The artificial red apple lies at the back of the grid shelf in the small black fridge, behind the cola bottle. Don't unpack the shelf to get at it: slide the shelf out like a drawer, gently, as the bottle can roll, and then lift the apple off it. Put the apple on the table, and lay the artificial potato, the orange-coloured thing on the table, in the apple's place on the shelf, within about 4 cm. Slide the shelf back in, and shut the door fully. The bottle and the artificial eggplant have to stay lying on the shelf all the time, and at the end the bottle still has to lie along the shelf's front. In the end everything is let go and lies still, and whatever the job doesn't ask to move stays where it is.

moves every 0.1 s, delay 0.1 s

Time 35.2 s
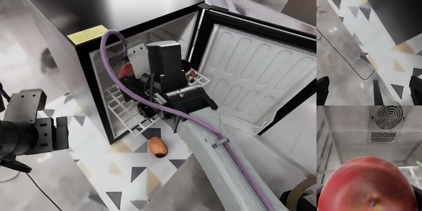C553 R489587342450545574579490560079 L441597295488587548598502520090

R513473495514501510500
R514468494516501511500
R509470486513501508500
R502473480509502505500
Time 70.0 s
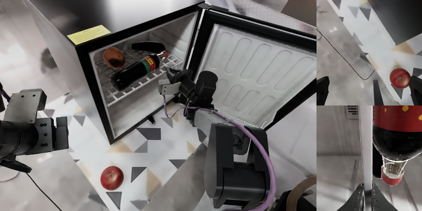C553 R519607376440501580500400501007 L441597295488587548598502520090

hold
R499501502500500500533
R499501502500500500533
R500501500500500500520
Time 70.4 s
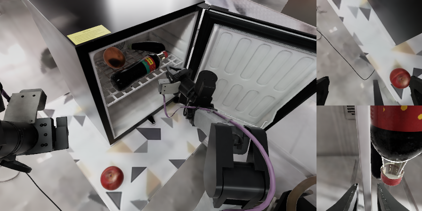C553 R518607377440501580501400502029 L441597295488587548598502520090

R502503499
R502503499
R502503499
R509499486503498498500
R516495473505496498500
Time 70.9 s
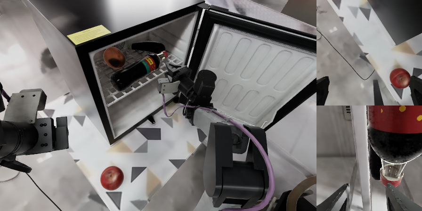C553 R518607377440501580501400502039 L441597295488587548598502520090

R518491466506495498500
R525483464507500498500
R528480466508504497500
R524485472506504497500
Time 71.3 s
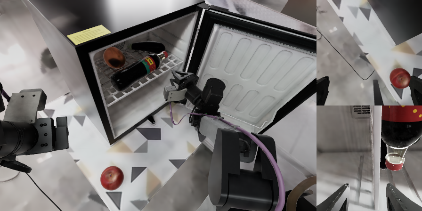C553 R525609369440502580502400504039 L441597295488587548598502520090

R529493477504509497500
R532499479502513498500
R530501481501514498500
R533502481501516498500
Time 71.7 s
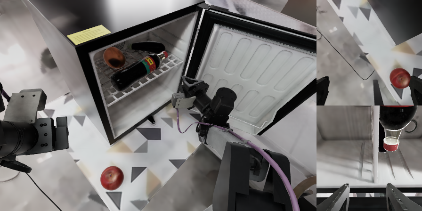C553 R534611362448503585501400505039 L441597295488587548598502520090

R535503480501517498500
R533506479500517498500
R534508479499517498495
R534508478498517497495
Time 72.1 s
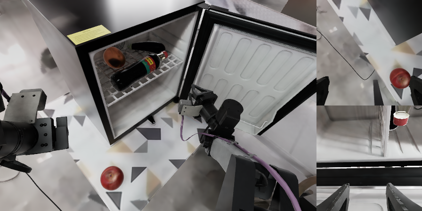C553 R544615357463507593503400509039 L441597295488587548598502520090

R532510478498516498500
R533512477497517498495
R534515476496518498495
R532513477496517498500
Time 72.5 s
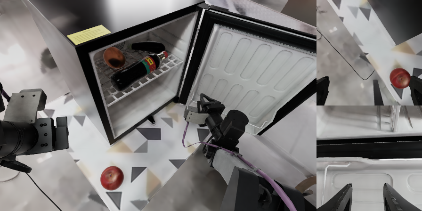C553 R554620351479512597504401513032 L441597295488587548598502520090

R534513477497518498500
R535513476497518497500
R532513477497517497500
R534511477497517497500
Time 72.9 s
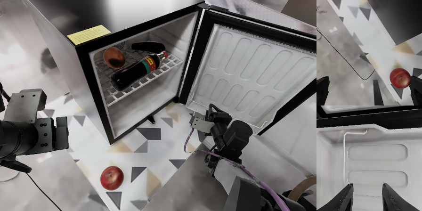C553 R564627344497518598507402518031 L441597295488587548598502520090

R536510478497518497500
R533510480498517497500
R536511484498517497500
R539510488498518496500
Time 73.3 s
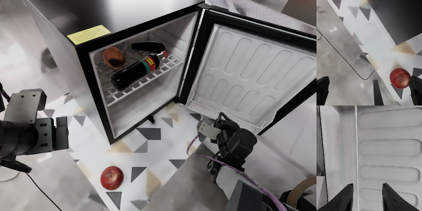C553 R574632338514523596510403522031 L441597295488587548598502520090

R537507492499516496500
R532504507501512497500
R529496522504508498500
R521494535505503498500
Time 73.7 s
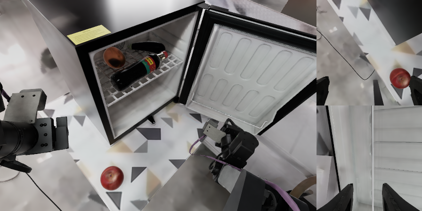C553 R584638337528528592514404525031 L441597295488587548598502520090

R512493540506500498500
R505491530506498498500
R500490522505497498500
R500491510503498498500
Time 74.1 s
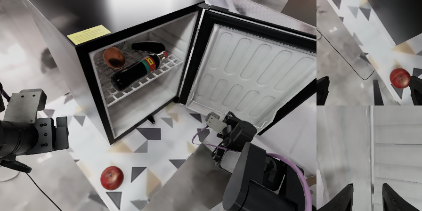C553 R589641347529528591514404525031 L441597295488587548598502520090

R498495505501498498500
R497497503500498498495
R497498503500498498495
R497498503500498498492
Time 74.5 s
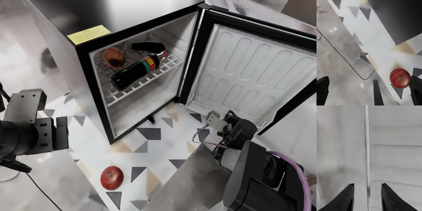C553 R589640349529528592514404524028 L441597295488587548598502520090

R497497503500498498492
R497496503501498498492
R497495503501498498492
R498495503501499499492
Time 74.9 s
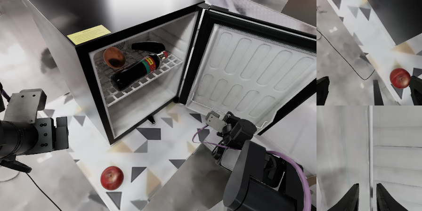C553 R589641349529528591513404525017 L441597295488587548598502520090

R499496502501499499493
R499497501501499499495
R499498500501500500495
R499498500501500500495
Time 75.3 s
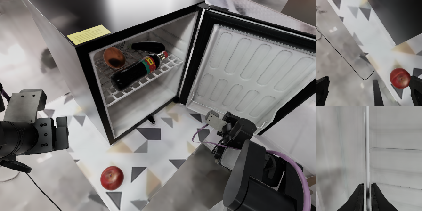C553 R589640349529528592512404525007 L441597295488587548598502520090

R500498500501500500495
R500498500501500500495
R499495489502508500506
R499492478503516500500
R496492469504524500500
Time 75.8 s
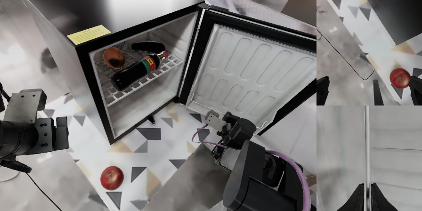C553 R588640348530527591512404525007 L441597295488587548598502520090

R499492464504529500500
R497494463503532500500
R496495463501532500500
R502496467501529500500
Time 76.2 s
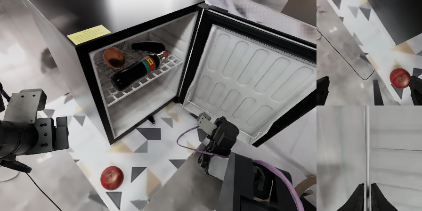C553 R580640341546527585516404522007 L441597295488587548598502520090

R503496476501522500500
R503497483501516499500
R501497487501512499500
R501497488501510499500
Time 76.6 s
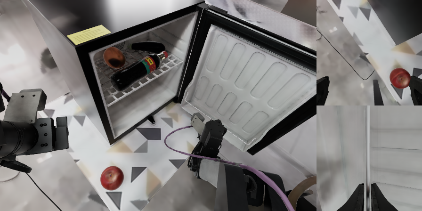C553 R576640338556528578519404521007 L441597295488587548598502520090

R499498490501508500500
R498498492501506500500
R499498493501505500500
R497498494501503500500
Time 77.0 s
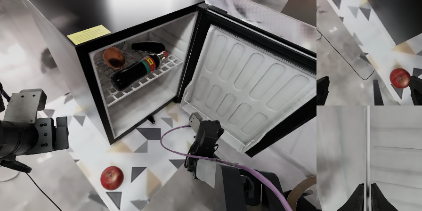C553 R574640337560528575519404520007 L441597295488587548598502520090

R495498496
R493498497501501501500
R494498497
R496498498
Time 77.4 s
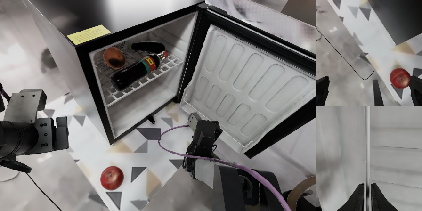C553 R573640336561527574519404520007 L441597295488587548598502520090

R497498498
R497497498
R497498498
R497498498
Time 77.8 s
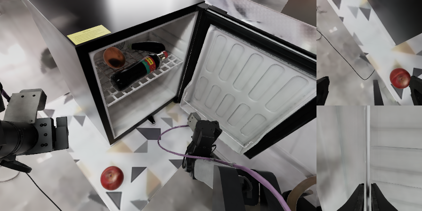C553 R573640336562528574519404520007 L441597295488587548598502520090

R498498498
R498498499
R499498499
R500497500
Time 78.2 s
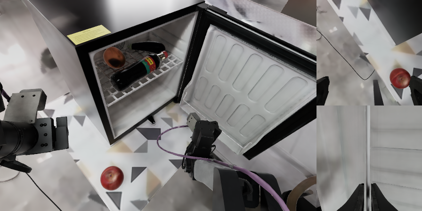C553 R572640336561528574520404520007 L441597295488587548598502520090

R501497500
R501498500
R502498500
R502498500501500499521
R501498500501500499521
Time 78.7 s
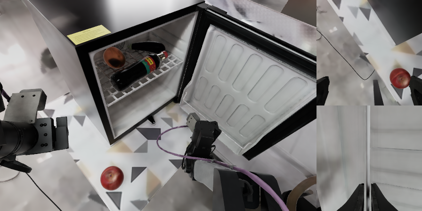C553 R572640336560528575520404520011 L441597295488587548598502520090

R502499500501500499513
R502504499
R502506498
R502507498
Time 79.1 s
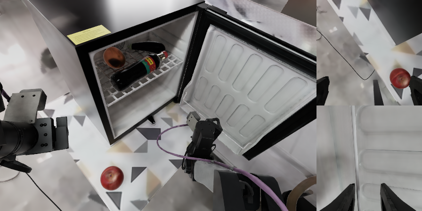C553 R571638337560525576519403516027 L441597295488587548598502520090

R495507485495503500500
R489506472493505500500
R490504472494505500500
R487505471493502503500
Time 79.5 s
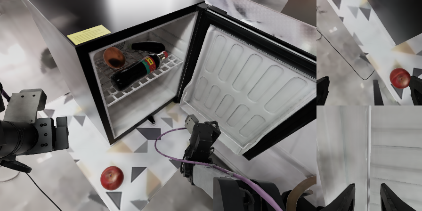C553 R569639333560527575519404520027 L441597295488587548598502520090

R486513471490498506500
R485520472487493512500
R487522477486490518500
R494516483487489522500
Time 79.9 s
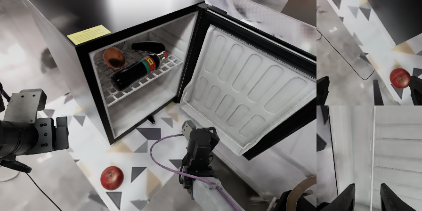C553 R565638325556533576523406524027 L441597295488587548598502520090

R498510485488490525500
R503498484491490527500
R505490483493490529500
R507491476492490529496
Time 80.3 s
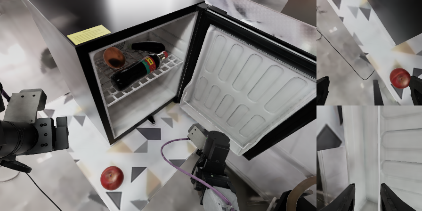C553 R569637320543548576540414532027 L441597295488587548598502520090

R504494472491489529500
R502500467492488529492
R500503464493488529493
R492505473495488524500
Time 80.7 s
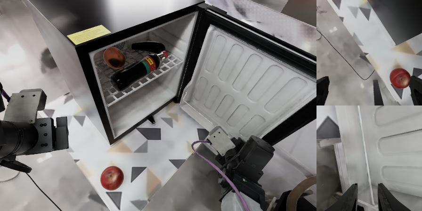C553 R579633311530559575559427534020 L441597295488587548598502520090

R494503478498489521492
R500501479501490520495
R511497476503494518500
R517496480504496517495
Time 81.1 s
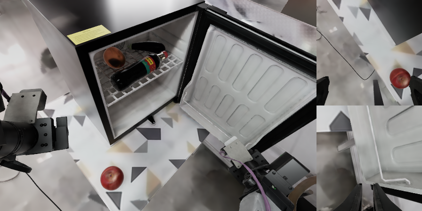C553 R585634302517566573571440537012 L441597295488587548598502520090

R518497486505495516495
R521498488505496516500
R512497492504496513500
R513498496505497514500
